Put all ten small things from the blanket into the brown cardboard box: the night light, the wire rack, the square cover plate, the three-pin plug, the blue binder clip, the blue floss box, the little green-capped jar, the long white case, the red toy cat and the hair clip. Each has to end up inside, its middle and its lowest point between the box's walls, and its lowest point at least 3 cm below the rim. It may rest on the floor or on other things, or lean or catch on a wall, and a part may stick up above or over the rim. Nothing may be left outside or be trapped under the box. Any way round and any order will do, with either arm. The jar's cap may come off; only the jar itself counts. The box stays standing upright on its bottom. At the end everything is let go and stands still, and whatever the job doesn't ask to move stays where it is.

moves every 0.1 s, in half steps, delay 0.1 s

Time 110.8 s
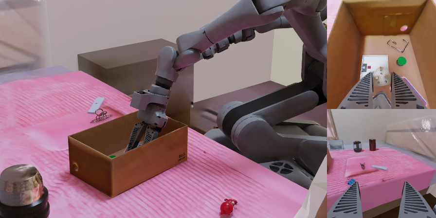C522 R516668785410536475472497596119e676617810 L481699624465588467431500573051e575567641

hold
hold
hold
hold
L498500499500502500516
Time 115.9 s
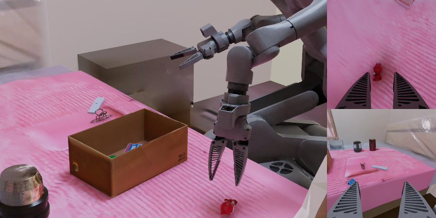C522 R516668785410536475472497596119e676617810 L547685564488595471408500539065e622560619

L510518495502498499500
L510514495
L504512499
L501510502
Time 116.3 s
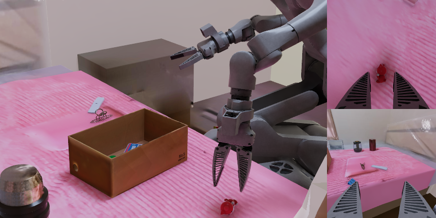C522 R516668785410536475472497596119e676617810 L550689562489595471407501538065e621561619

L502510501
L502510499
L502506499
hold
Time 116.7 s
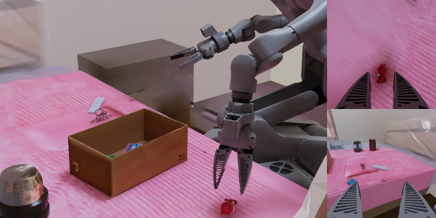C522 R516668785410536475472497596119e676617810 L550690562489595472407500537065e621561619

hold
hold
hold
hold
hold
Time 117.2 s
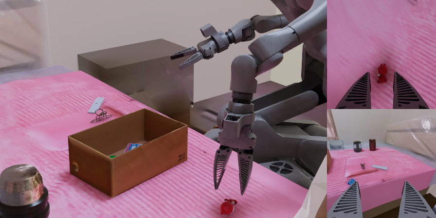C522 R516668785410536475472497596119e676617810 L550690562489595472407500538065e620562619

L497522497500506500496
L495542494500510500500
L503546497501510498500
L503538497501510498500
L501530498501508498500
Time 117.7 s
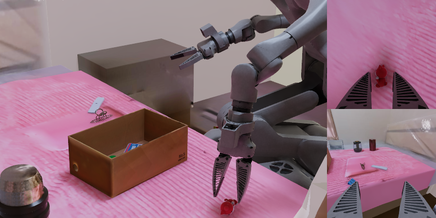C522 R516668785410536475472497596119e676617810 L549697561487595473410500544061e616563619

L501524498e494516498
L501518498e499516498
L515524498
L509518497
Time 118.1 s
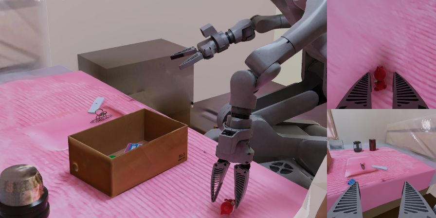C522 R516668785410536475472497596119e676617810 L548701560486595474411500546061e614566619

L501512498
L499512498
L497510495
L499508498
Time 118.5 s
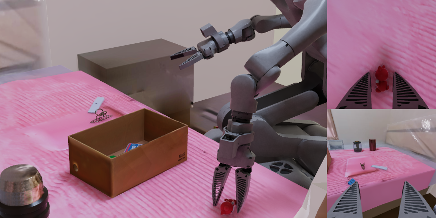C522 R516668785410536475472497596119e676617810 L549704560487596474411501546061e613567619

L498504499
hold
L496498499
L496498501
hold
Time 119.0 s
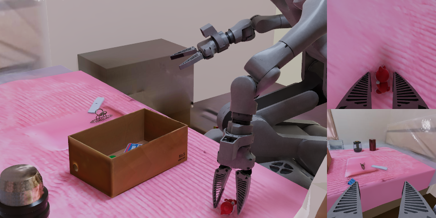C522 R516668785410536475472497596119e676617810 L549705559487596473411501546061e612568619

hold
hold
hold
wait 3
L501500498500502500460
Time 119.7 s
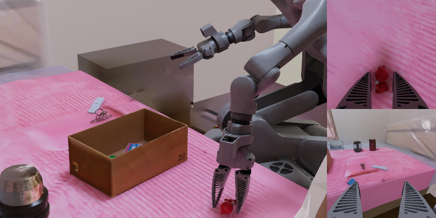C522 R516668785410536475472497596119e676617810 L549705560487596474411500546061e612568619

L501500498500502500460
L502500499500502500460
L502500499500502500468
L501500498500500500468
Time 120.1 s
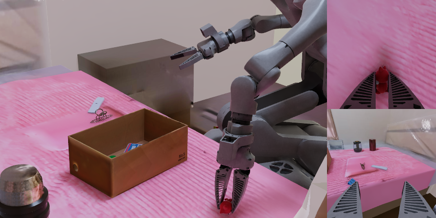C522 R516668785410536475472497596119e676617810 L549704560486596474411500546033e612568619

L500500500500500500468
L500480500
L499458502
L491424508
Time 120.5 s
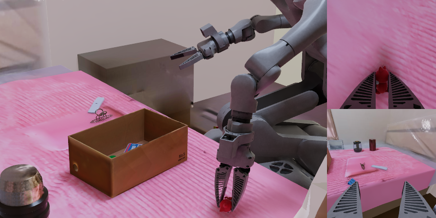C522 R516668785410536475472497596119e676617810 L549702560486596474411500546033e613566619

L481400513
L482434511
L489476507
L498498506
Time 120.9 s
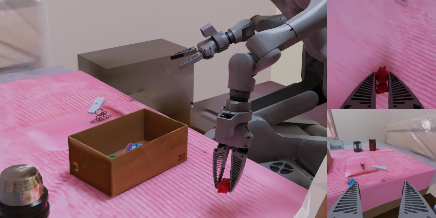C522 R516668785410536475472497596119e676617810 L546688561486595473412500547033e618561619

L501502504
L501502504
L501502504
hold
hold
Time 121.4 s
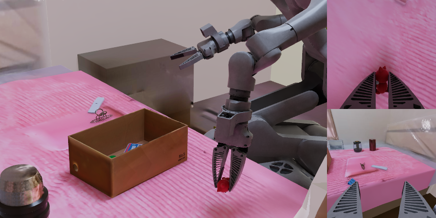C522 R516668785410536475472497596119e676617810 L546688562486595474411500547033e619561619

hold
L484480512498504499490
L464460522498506499490
L447452530498510499490
L443456531498516499490
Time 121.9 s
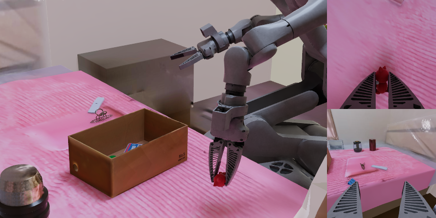C522 R516668785410536475472497596119e676617810 L543684565486596474413501549033e617559620

L442462532496518499490
L443466535496520501490
L443468537496522499490
L442466532496522499490
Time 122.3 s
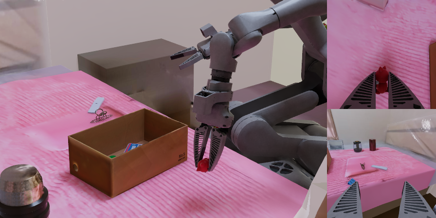C522 R516668785410536475472497596119e676617810 L532677572484595474420502559033e612555622

L443468531494524498490
L444472531494524500490
L442472532494524500490
L441474534494526498490
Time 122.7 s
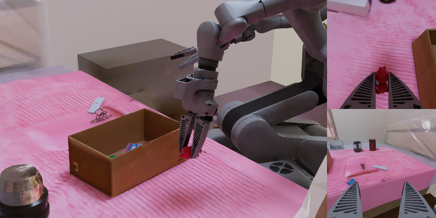C522 R516668785410536475472497596119e676617810 L520670579480594474430505571033e605551626

L442476532494526498490
L444478533494526500490
L441480534494526500490
L441482536494526500490
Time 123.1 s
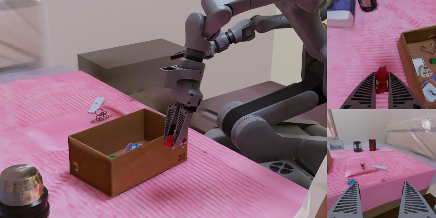C522 R516668785410536475472497596119e676617810 L508666586475594475444507583033e598548630

L441486534494526500490
L441486536494526500490
L441490536494524500490e465508519
L441492536496524501490e465512519
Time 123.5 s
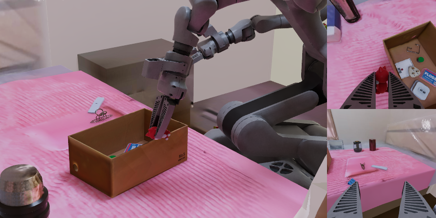C522 R516668785410536475472497596119e676617810 L496662594470592476460511591033e591547635

L447504536496522499490
L443502537496520499490
L438504538496520501490
L440506538496518501490
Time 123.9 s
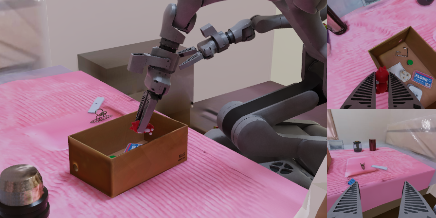C522 R516668785410536475472497596119e676617810 L484661602466592479474513596033e583549640

L440512538496516501490
L438518538496516501490
L446532534498510501490e457540531
L451544531e457548531
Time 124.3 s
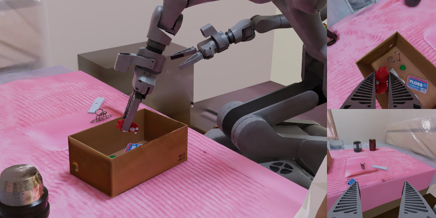C522 R516668785410536475472497596119e676617810 L472664609463591481484515598033e574553648

L474564515
L482570511
L490572505
L496574501
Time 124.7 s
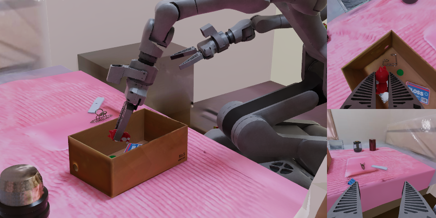C522 R516668785410536475472497596119e676617810 L467676613463591481485515598033e568561651

L498568499
L501558498
L499546498
L499526498
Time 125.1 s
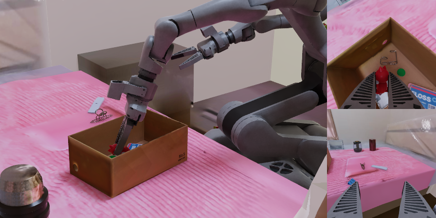C522 R516668785410536475472497596119e676617810 L467688613463591481485515598033e566568652

L499522498e499522496
L497522495e499524496
L504528493
L504522495
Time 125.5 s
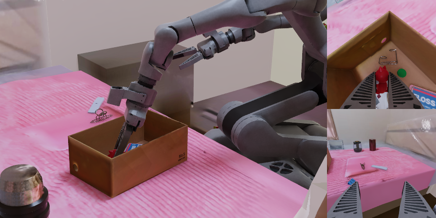C522 R516668785410536475472497596119e676617810 L467693613463591481485515598033e566572652

L498514499
L494510498
L494510498
L496510499
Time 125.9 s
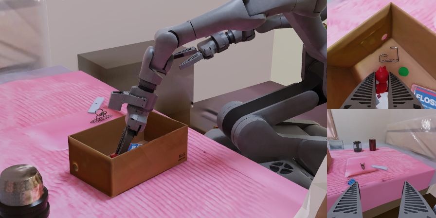C522 R516668785410536475472497596119e676617810 L467696613464591481485515598033e565574652

L496510499
L496508499
L496504499
L496500499
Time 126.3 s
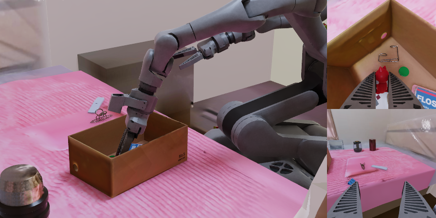C522 R516668785410536475472497596119e676617810 L468698613464591481485515598033e565575652

L497498497
L497498497
hold
hold
hold
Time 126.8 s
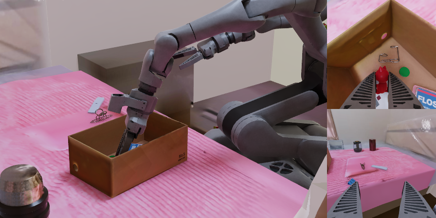C522 R516668785410536475472497596119e676617810 L467698612463591480485515598033e565575652

hold
L498500501500500500534
L498500501500500500534
L500500500500500500530
L502500501501500498506
hold
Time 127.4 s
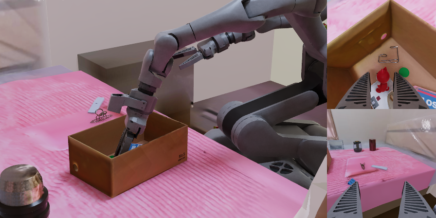C522 R516668785410536475472497596119e676617810 L467697613463591481485515598065e565576653

hold
hold
hold
hold
hold
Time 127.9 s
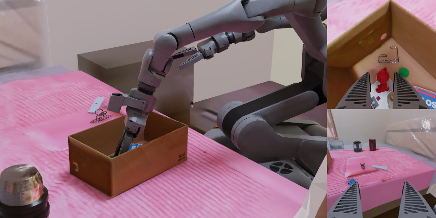C522 R516668785410536475472497596119e676617810 L467697613463591481485515598065e564576653

hold
L501460502
L501418509
L498390520
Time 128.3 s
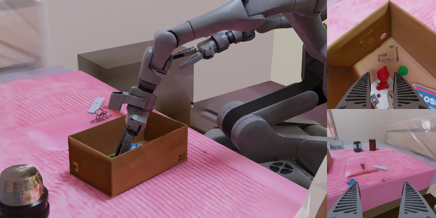C522 R516668785410536475472497596119e676617810 L468694613465591480486516598065e565573652

L499388531e537430467
L501402538e536442471
L509420538
L506434550
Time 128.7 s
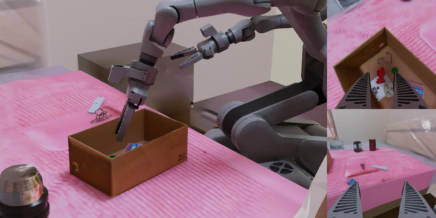C522 R516668785410536475472497596119e676617810 L469675619464591480486516598065e571561647

L504444556501504502500
L507458561501512504500
L507466565503520505500
L506472569505524506500
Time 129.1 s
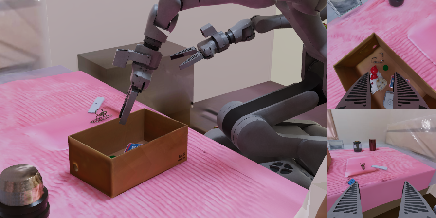C522 R516668785410536475472497596119e676617810 L471666631463591483492515598065e576554644

L505474566503526505500
L506480569505528506500
L506482571505530506500e529500473
L507486571505532506500e527506475
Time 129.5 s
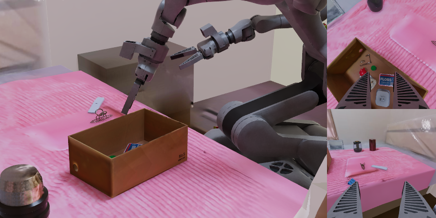C522 R516668785410536475472497596119e676617810 L473662645458590493511513599065e582551640

L517504568506534502500
L516504570506534502500
L512500571505534504500
L509498572505536504500
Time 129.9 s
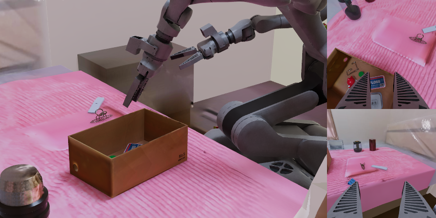C522 R516668785410536475472497596119e676617810 L476663658456590506535511593065e586552636

L507498571507538504500
L508502569507538504500
L511506568507536504500
L511510568506536502500e495518494
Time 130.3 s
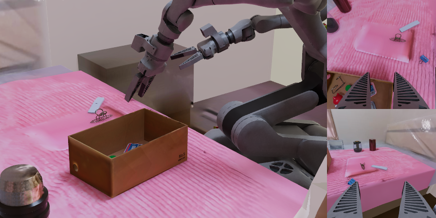C522 R516668785410536475472497596119e676617810 L478664672458588521558508581065e587553635

L511512568506536502500e490522499
L514520571508536500500
L514520571508538500500
L512522569506538500500
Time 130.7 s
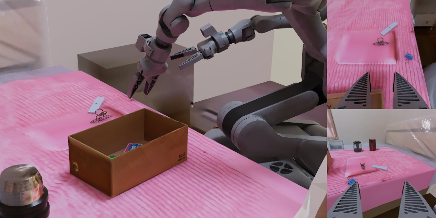C522 R516668785410536475472497596119e676617810 L481667686465587535577506563065e584556635

L511524568506538500500
L511528568506536500500
L511530566506534500500
L514532565504534499500
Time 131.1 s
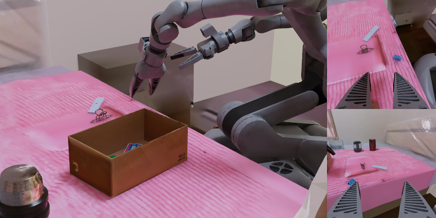C522 R516668785410536475472497596119e676617810 L483672699476585547591504541065e578561640

L514534565504532499500
L514534565505530497500e461544532
L512536564505530497500e462548536
L509526540505518497500
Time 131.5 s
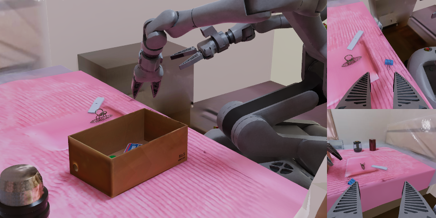C522 R516668785410536475472497596119e676617810 L486678710488584553598502519065e571567646

L507520538504514499500
L505520539502514501500
L506522542502514501500
L503510526502510501500
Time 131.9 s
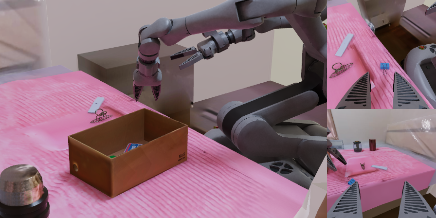C522 R516668785410536475472497596119e676617810 L488684718495583555600500509065e566573651

L500510519502506501500
L499512518
L501512517
L498510514502502501500
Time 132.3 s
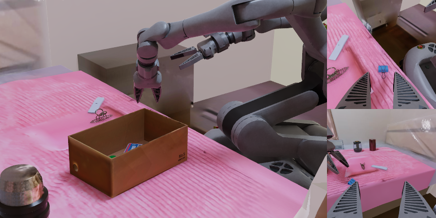C522 R516668785410536475472497596119e676617810 L488687721497583555600500505065e564575654

L498508512
L500506513
L498504512502504501500
L496504511
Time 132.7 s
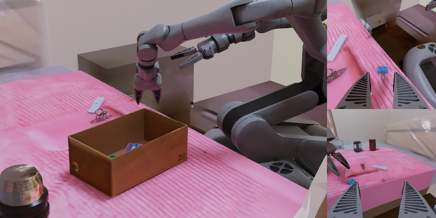C522 R516668785410536475472497596119e676617810 L489689722498583556600499504065e563577655

L498504512
L500502508
L496498505
L496496505
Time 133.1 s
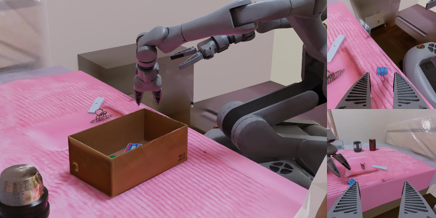C522 R516668785410536475472497596119e676617810 L489690724499583556600499503065e562578656

L496496505
L496496505
L495496503
L497496503
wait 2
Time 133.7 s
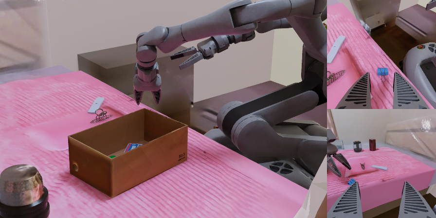C522 R516668785410536475472497596119e676617810 L489690724499583556600500503065e562578656

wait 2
L501524511500496500500
L503542518500494500500
L509548517501494498500
L509542513499494498500
L509536511
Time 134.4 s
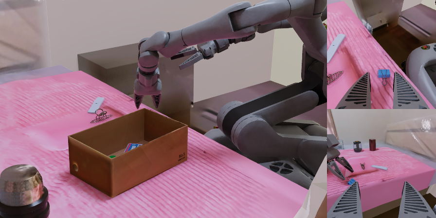C522 R516668785410536475472497596119e676617810 L488696727495582556600501507065e562581657

L510526509501496498500
L506522506e501516496
L505520504
L503518503
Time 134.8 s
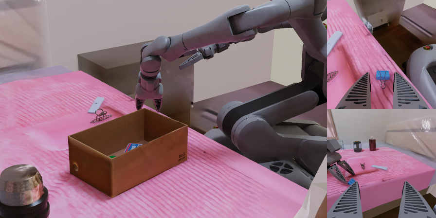C522 R516668785410536475472497596119e676617810 L489701729495582557600501508065e562584657

L501514502
L499512502
L499512504
L501512504
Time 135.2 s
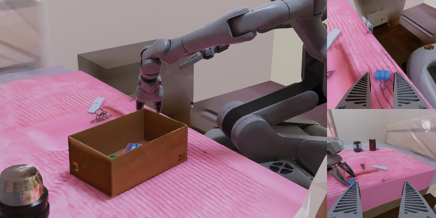C522 R516668785410536475472497596119e676617810 L489703730495582556600500509065e561586658

L501508502
hold
hold
hold
